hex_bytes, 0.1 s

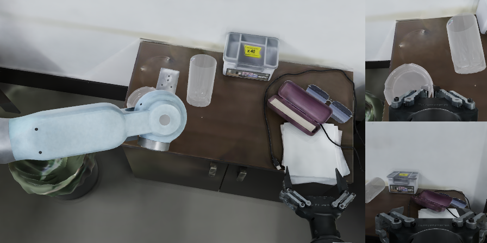R 279 828 251, 5 29 95, 100 -2 -4, 104. L -48 904 429, -3 88 47, 97 13 -19, 9. Camera 1384, 0 92 40, 100 0 0

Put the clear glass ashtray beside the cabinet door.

8008008008008008000007B3828802800800800FFF
